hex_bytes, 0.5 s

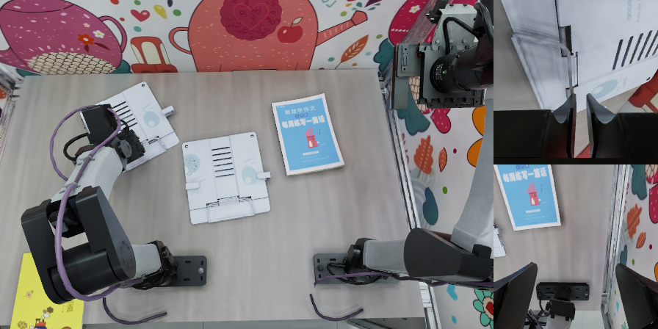R 302 491 304, -1 88 48, 100 0 2, 87. L -301 760 345, -26 87 42, -45 -49 74, 11. Camera 810, -1 94 35, 100 1 0

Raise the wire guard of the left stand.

8008008008008008000008038097FF800800800DF8
